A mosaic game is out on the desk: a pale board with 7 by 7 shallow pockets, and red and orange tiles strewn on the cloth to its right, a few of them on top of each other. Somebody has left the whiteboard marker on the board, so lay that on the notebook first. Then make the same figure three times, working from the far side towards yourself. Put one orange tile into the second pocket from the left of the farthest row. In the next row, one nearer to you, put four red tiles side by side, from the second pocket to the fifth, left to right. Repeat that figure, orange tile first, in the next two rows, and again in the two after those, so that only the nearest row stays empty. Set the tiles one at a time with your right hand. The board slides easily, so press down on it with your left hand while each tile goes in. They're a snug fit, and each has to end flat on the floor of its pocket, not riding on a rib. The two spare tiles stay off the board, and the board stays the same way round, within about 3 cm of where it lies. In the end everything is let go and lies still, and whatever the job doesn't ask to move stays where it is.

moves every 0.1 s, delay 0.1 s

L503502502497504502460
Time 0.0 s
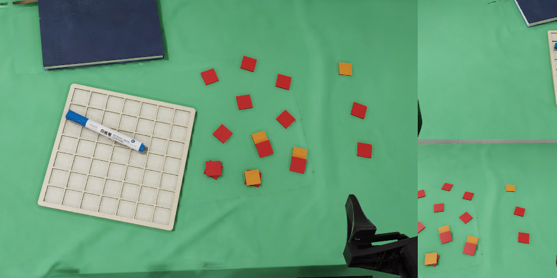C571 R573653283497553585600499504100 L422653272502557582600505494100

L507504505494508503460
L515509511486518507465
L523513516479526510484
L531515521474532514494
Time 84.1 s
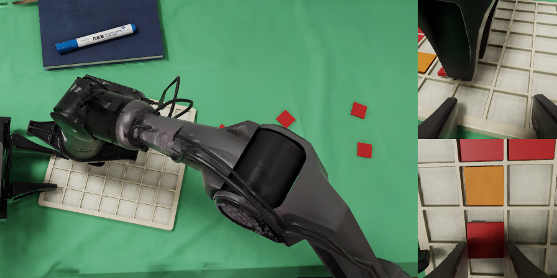C571 R472714312490599503597510480024 L461714305594534507507499400050

R503501509503499498500 L477549501498500524500
R503500508503499498500 L477549501498499524500
R503500508503499498500 L477549501498499524500
R503500508503499498500 L477549501498500524500
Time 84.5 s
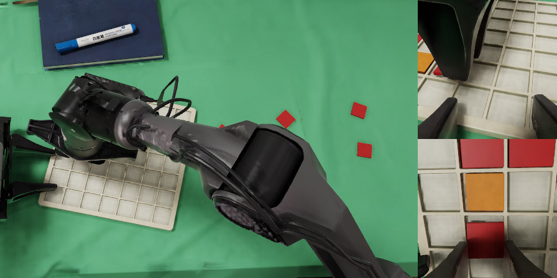C571 R472714313491600504598510481024 L461714305594534507507499400050

R502500506 L477549501498500524500
R502500504 L477548501498499524500
R501500503 L477549501498499524500
R501500503 L477549501498500524500
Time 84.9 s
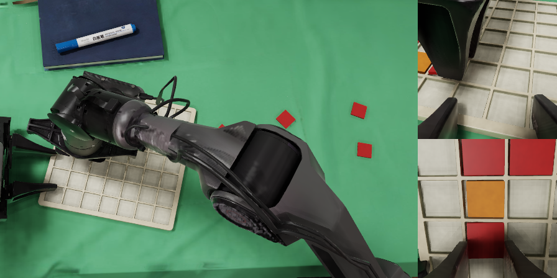C571 R472714314492600506598509482024 L461714305594534507507499400050

R501500503 L477549501498500524500
R501500503 L477549501498499524500
R501500502 L477549501498499524500
R501500502500501500514 L477549501498500524500
R501500502500501500511 L477549501498500524500
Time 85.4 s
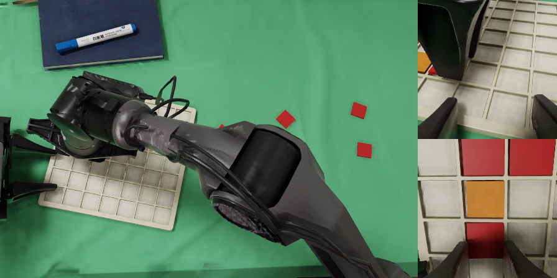C571 R472714314493600506598508482026 L461714305594534507507499400050

R500499502500500500505 L477550501498499524500
R494496498 L477550501498499524500
R492497496 L476550501498500524500
R493497496 L476550501498500524500
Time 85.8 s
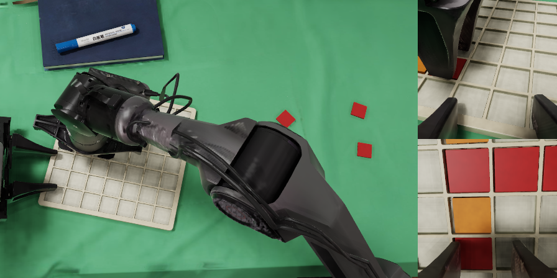C571 R475715316495600506598506480035 L461714305594534507507499400050

R492491497 L477550501498500524500
R492485497 L476550501498499524500
R503480498500501502500 L476550501498499524500
R515476499500503501500 L476550501498500524500
R541477503502510499500 L476550501498500524500
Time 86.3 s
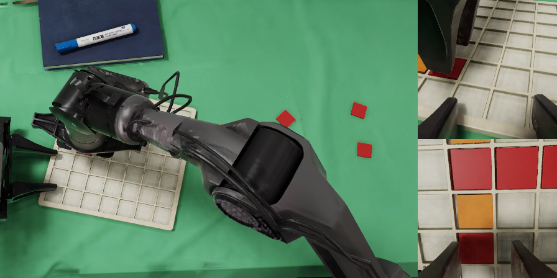C571 R475712316495600506598506481035 L461714305594534507507499400050

R562482507504517496500 L476550501498499524500
R578489512506524494500 L476550501498499524500
R582493516508527493500 L476550501498500524500
R582496516508528493500 L476550501498500524500
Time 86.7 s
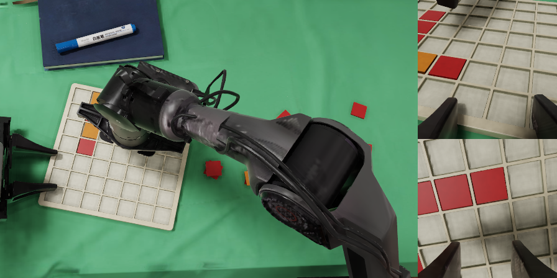C571 R496707317504600509593500463035 L461714305594534507507499400050

R581498514508527493500 L476551501498499524500
R570501512507522495500 L476551501498499524500
R560503510506516496500 L476551501498500524500
R536508507505509499500 L476551501498500524500
